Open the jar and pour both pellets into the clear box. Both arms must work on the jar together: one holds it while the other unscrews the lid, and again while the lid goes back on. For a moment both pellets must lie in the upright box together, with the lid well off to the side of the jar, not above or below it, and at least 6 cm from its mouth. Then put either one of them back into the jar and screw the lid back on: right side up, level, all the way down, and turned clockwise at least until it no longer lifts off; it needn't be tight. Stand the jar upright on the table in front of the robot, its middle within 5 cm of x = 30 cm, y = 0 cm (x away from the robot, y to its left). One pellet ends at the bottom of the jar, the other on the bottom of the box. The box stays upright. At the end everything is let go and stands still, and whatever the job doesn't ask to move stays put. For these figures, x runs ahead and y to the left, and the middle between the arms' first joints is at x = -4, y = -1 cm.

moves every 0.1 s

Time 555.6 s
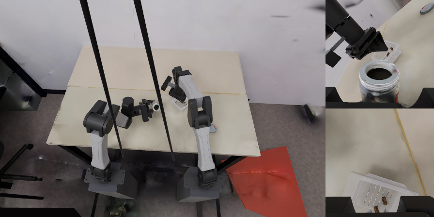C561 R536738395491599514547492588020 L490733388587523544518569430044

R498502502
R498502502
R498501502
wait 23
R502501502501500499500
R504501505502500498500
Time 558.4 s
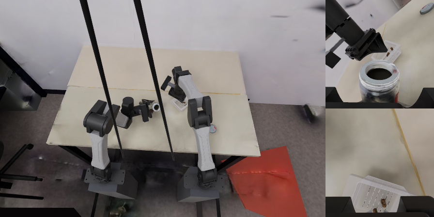C561 R536739396490598515547491588020 L490733388587523544518569430044

R506502505502500497500
R507504505502501496500
R508505505502501495500
R509504504502501495500
R509506503501501495500
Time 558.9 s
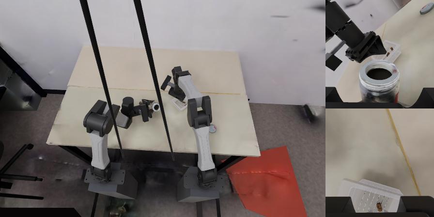C561 R536740398491598518546488588020 L490733388587523544518569430044

R509507502501501495500
R509507500500501495500
R510509499499501494500
R510510498498501494500
R509509498499501495500
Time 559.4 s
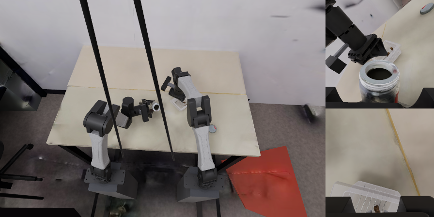C561 R537743399493598518546487588020 L490733388587523544518569430044

R508508498499501496500
R508506498499501496500
R508506496498501496500
R508509495497501496500
R508509494497501496500
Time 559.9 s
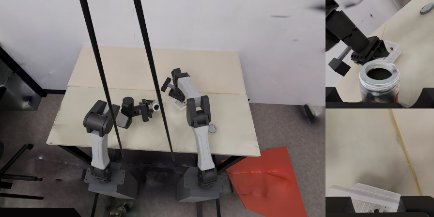C561 R537745399494598517546487588020 L490733388587523544518569430044

R507507495498501496500
R507507495498501496500
R508508495497501496500
R507508495497501496500
R507509494497501496500
